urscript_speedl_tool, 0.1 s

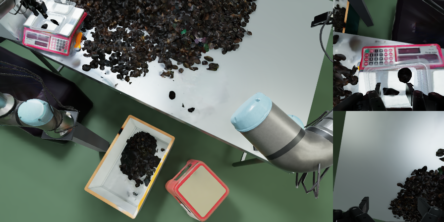R 628 587 569, 2 88 47, -100 -1 5, 88. L -660 787 819, 0 100 0, -95 0 30, 49. Camera 1009, 1 94 33, 100 -1 0

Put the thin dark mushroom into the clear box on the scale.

speedl(in_tool([0.000, 0.000, 0.000, 0.00, 0.00, 0.00]), a=5) # right
rq_move(0) # right
speedl(in_tool([-0.133, -0.273, 0.052, 0.00, -0.01, -0.13]), a=5) # left
rq_move(110) # left
